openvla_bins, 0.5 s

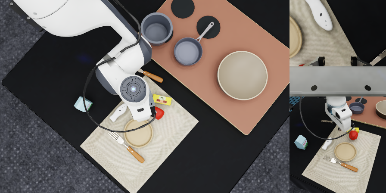R -32 -4 808, -1 5 100, -30 -95 5, 52. Camera 880, -1 -9 -100

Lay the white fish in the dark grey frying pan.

97 154 129 125 126 76 168
